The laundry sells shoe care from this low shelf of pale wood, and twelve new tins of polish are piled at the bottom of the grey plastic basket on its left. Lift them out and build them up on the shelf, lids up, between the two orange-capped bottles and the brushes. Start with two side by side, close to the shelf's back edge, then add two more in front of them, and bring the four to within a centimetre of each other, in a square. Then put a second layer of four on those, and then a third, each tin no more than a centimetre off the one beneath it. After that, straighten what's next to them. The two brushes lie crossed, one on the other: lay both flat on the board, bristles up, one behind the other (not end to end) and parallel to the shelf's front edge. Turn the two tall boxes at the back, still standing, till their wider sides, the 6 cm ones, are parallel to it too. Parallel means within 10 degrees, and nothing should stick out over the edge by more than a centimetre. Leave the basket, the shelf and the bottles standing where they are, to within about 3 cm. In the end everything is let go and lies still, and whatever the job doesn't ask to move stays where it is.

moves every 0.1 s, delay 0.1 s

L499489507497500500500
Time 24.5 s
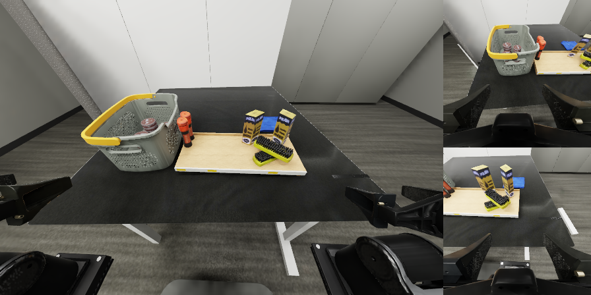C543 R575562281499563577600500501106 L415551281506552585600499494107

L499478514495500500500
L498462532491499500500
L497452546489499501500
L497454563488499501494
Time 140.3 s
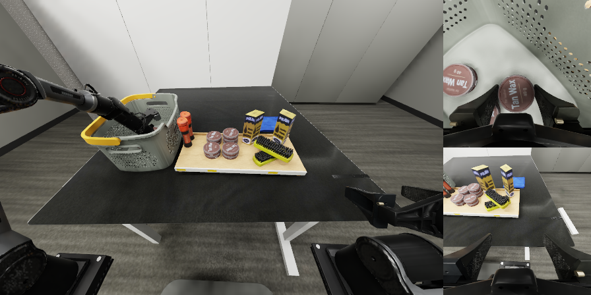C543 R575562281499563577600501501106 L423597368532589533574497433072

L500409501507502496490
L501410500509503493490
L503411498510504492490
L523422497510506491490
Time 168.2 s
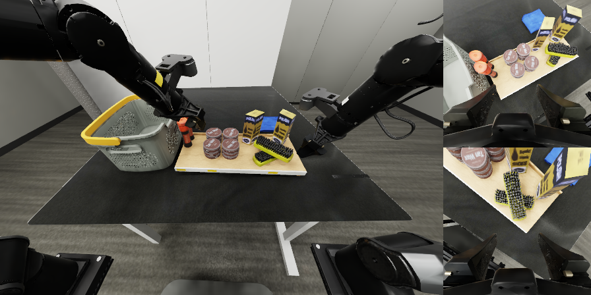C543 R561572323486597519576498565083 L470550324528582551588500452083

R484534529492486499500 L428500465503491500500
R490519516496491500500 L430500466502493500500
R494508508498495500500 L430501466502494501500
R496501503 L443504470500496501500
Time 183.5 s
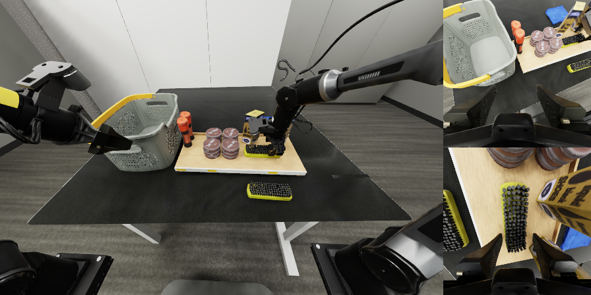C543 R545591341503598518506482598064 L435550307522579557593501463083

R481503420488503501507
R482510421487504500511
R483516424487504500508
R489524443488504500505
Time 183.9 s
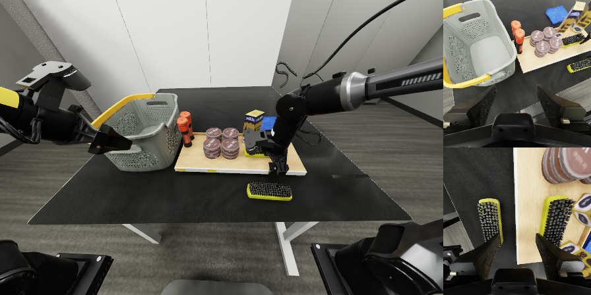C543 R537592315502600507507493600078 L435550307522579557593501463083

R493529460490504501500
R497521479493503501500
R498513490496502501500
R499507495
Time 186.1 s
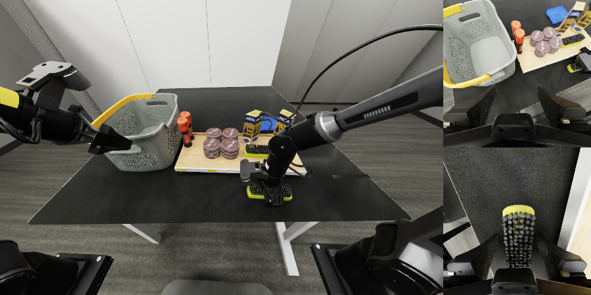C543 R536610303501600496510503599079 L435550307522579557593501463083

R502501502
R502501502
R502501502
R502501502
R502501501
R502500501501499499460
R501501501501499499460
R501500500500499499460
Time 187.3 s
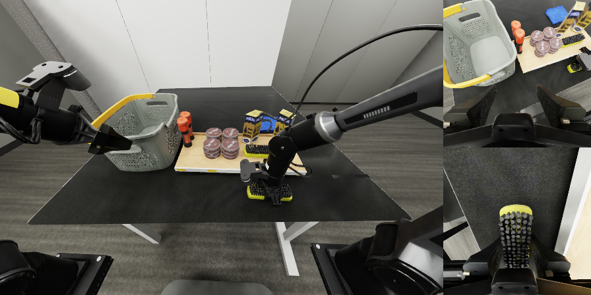C543 R536610304501600498509502600049 L435550307522579557593501463083

R500473500
R500451509503499500490
R497433519506499500490
R495442542508498500490
R496457560508497500490
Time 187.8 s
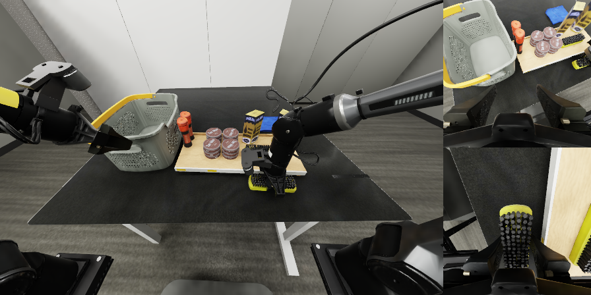C543 R536594309503600501509499600049 L435550307522579557593501463083

R498483559507497500490
R499502550505497500490
R499513528503498500490
R497516515
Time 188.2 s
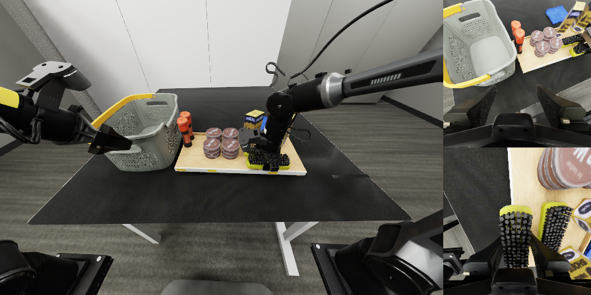C543 R536594325504600505508494600049 L435550307522579557593501463083

R497511508
R497509505
R498504503
R498501503
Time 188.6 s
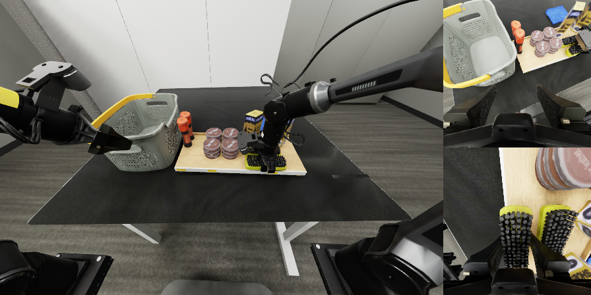C543 R536598326503600506507493600049 L435550307522579557593501463083

R498498503
R498497503
R498497503
R498497503
R499497503
R499497503
R499497502
R499498502
R499498502
R499498502
R499498501
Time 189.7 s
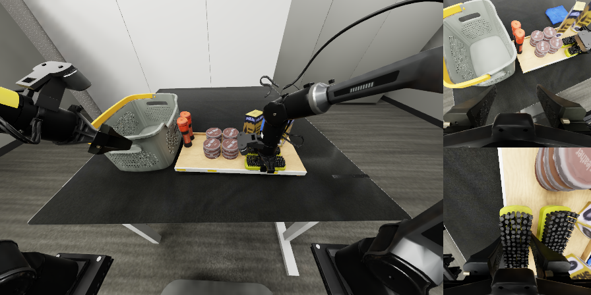C543 R535598327503600507507493599049 L435550307522579557593501463083

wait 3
R500502500
R500504500
R500504500500500500514
R501504499499500499512
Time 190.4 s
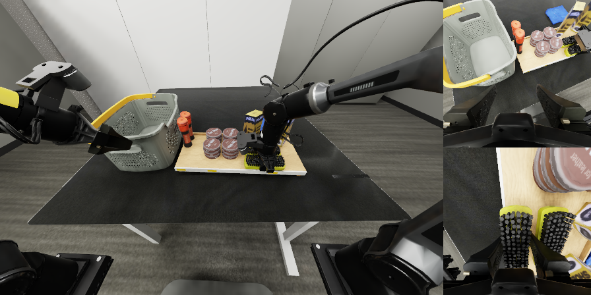C543 R535598328502600508507491599050 L435550307522579557593501463083

R502504498499500499510
R502504498
R501504497
R501504497
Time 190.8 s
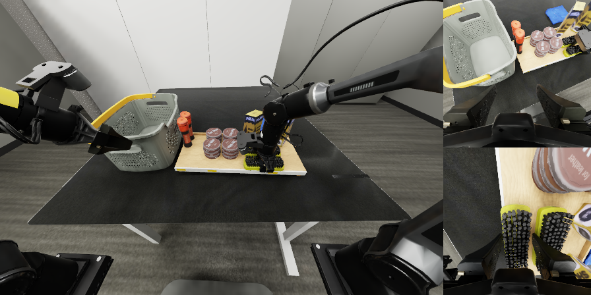C543 R535598328502600509507491599060 L435550307522579557593501463083

R501489498
R501475498
R501453498499508502500
R501436497499516504500
R501436497499527507500
R501443497499534509500
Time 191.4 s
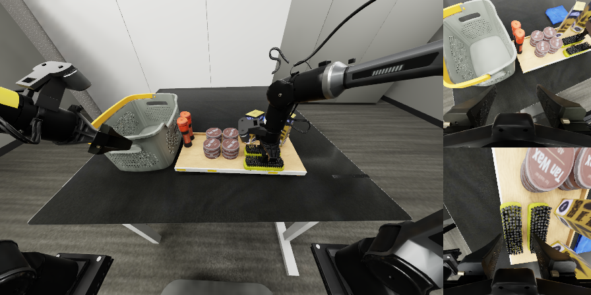C543 R535584329501600510515490598060 L435550307522579557593501463083

R504455499499538510500
R505462502500540510500
R506468505501540510500
R507471507503540510500
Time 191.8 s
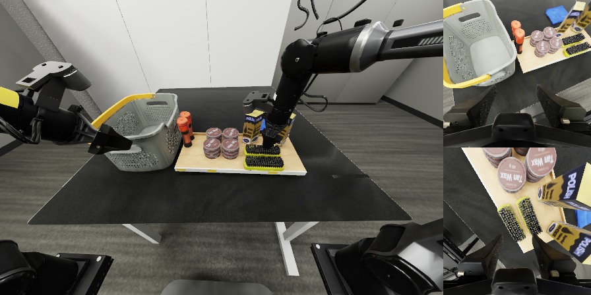C543 R536568331496599512557492581060 L435550307522579557593501463083

R509475509504540509500
R510478511505540509500
R513481513506541508506
R515482516507541507506
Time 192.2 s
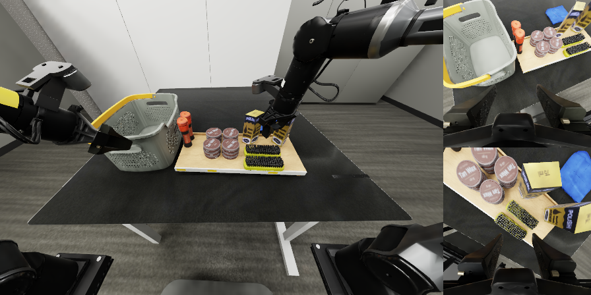C543 R539562334494598519587495549062 L435550307522579557593501463083

R517484520509541506507
R518486524510540505500
R521489529511540504507
R525492533511540503505
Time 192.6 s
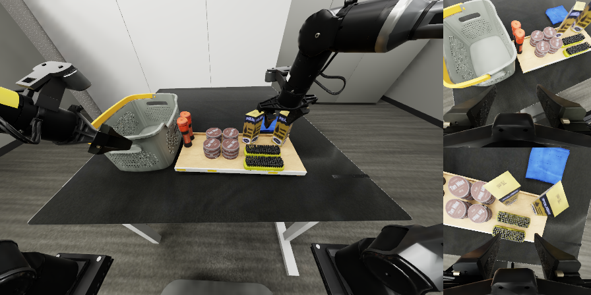C543 R545558341502596530600496507071 L435550307522579557593501463083

R531496541511540501508
R536499547510540500506
R535501545510540499508
R532502540510539498505
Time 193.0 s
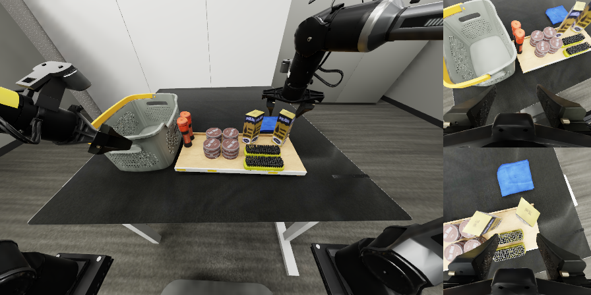C543 R555558355517592537593498463080 L435550307522579557593501463083

R523503526508533498505
R516503514506528498500
R509502505503517498500
R505501501501510499500
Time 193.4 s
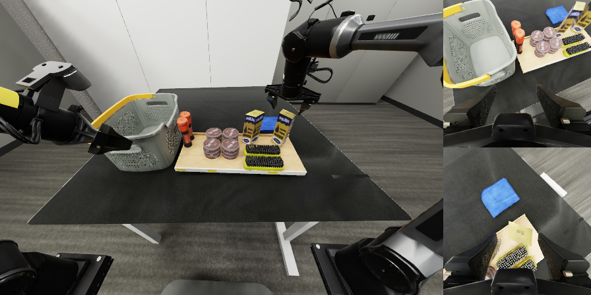C543 R561559363530588537577501436084 L435550307522579557593501463083

R502500499500504499500
hold
hold
R503510499
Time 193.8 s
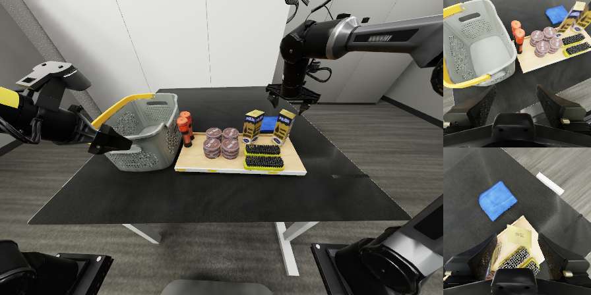C543 R562559363531588537575501434084 L435550307522579557593501463083

R506519501
R505528501
R503531502
R502526502500500500460
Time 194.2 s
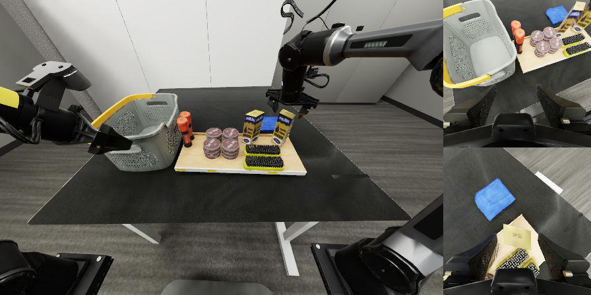C543 R562565362532588535575499434084 L435550307522579557593501463083

R502520502500500500460
R502511502500500500471
R502507501500500500485
R502505501500494500486
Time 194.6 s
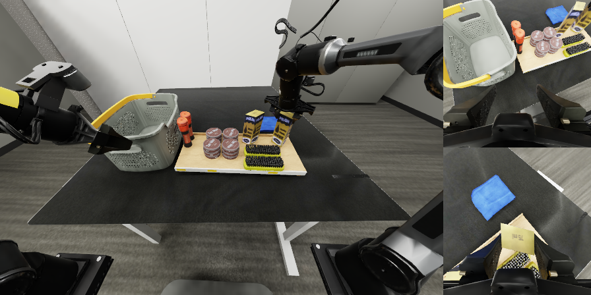C543 R563569362533588535575499434057 L435550307522579557593501463083

R501503501500489500486
R501502502500479500490
R500501501500472501490
R499501501499468501490
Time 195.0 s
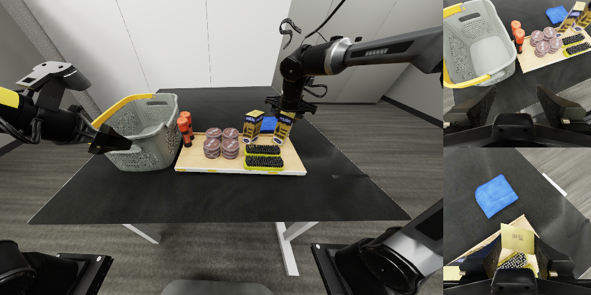C543 R563568363526588541585499447057 L435550307522579557593501463083

R498501501499466501490
R497501500500465501490
R495501499500465501490
R494501499500465502490
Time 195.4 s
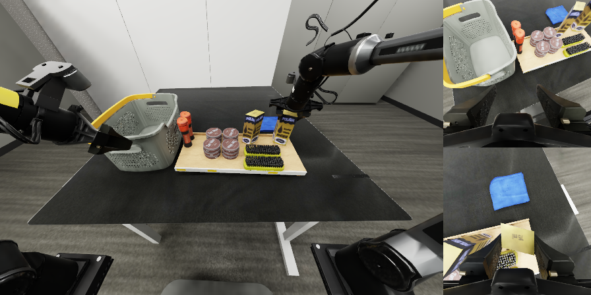C543 R564568363510588546598499482057 L435550307522579557593501463083

R494502498500466502490
R494503497500471502490
R493504497500477502490
R494504498500486502490
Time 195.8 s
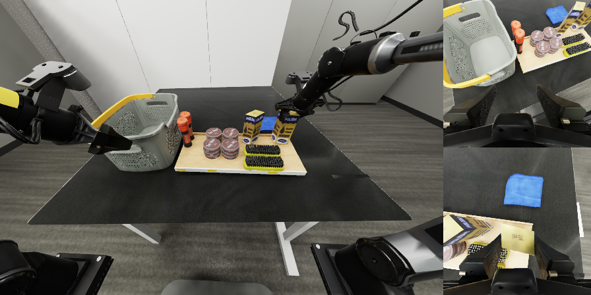C543 R564568363493588546599499515057 L435550307522579557593501463083

R494504498500493502490
R495504498500498502490
R495504498
R496503498
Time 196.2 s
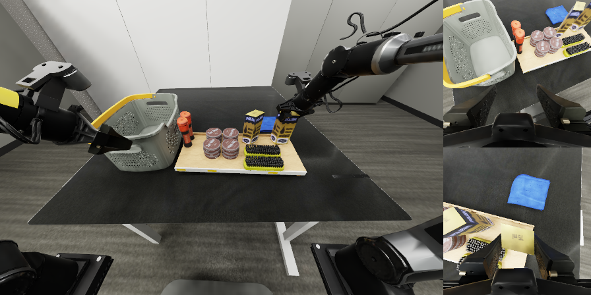C543 R564569363491588546598499521057 L435550307522579557593501463083

R496503498
R496503498
R496503498
R497503498
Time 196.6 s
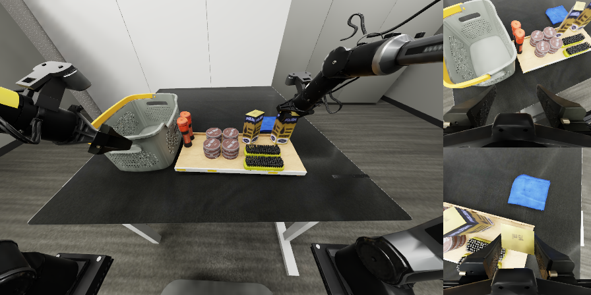C543 R563569363490588547598500521057 L435550307522579557593501463083

R497502498
R498502498
R498502498
R499502498
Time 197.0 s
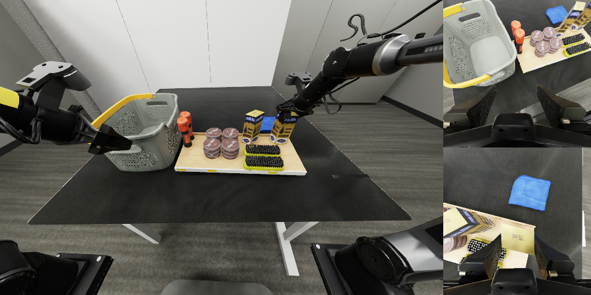C543 R563569363489588547598501521057 L435550307522579557593501463083

R499502498
R499502499
R499502499
R499502499
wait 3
R500501499499500500523
R500501499499500500523
R501500501500499499516
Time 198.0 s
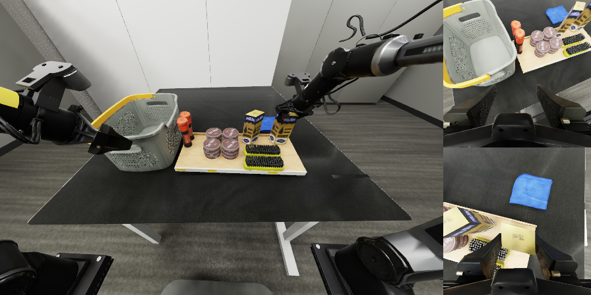C543 R562570362488589545598502521070 L435550307522579557593501463083

R505493506503499498500
R506490507504500498500
R505491507504500499500
R504492506504500499500
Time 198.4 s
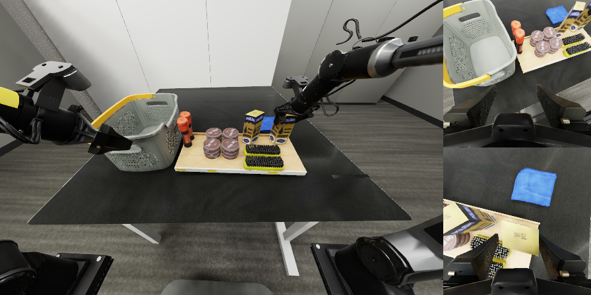C543 R561571361488589543598503521078 L435550307522579557593501463083

R504480504503500499500
R503466503
R490463501500487499500
R477468497497475499500
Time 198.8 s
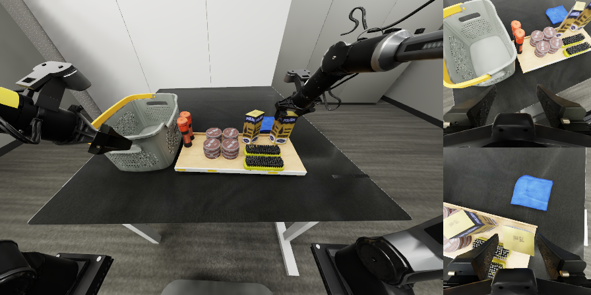C543 R561563364488588546597502523078 L435550307522579557593501463083

R456481495495464498500
R441494495494460498500
R429504495493459497506
R423507494493459497506
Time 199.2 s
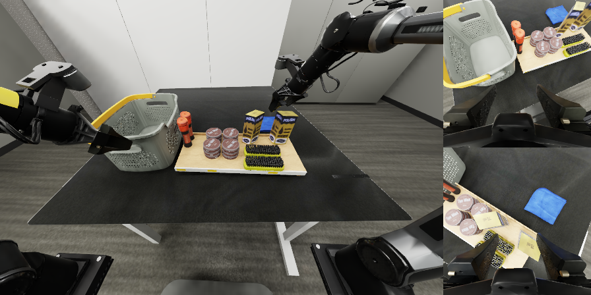C543 R546557365474590535581501559081 L435550307522579557593501463083

R440508494494465498500
R459508493495472498500
R479506493497483499500
R491504495498491500500
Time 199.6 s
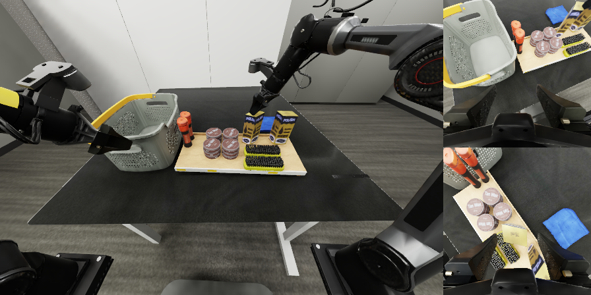C543 R531559365467592522558502582083 L435550307522579557593501463083

R494502495498496501500
R495502496498498501500
R496502496
R496502496
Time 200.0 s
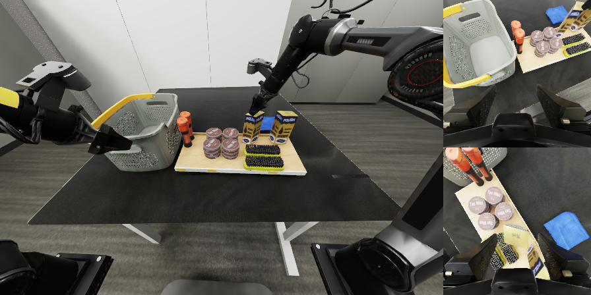C543 R530559364466592521556502583083 L435550307522579557593501463083

R497502496
R497501497
R498501498
hold
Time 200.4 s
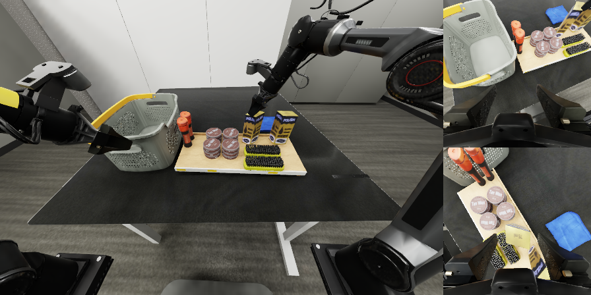C543 R529559363465592519555503583083 L435550307522579557593501463083

hold
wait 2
R501510501
R502519501
R502527502
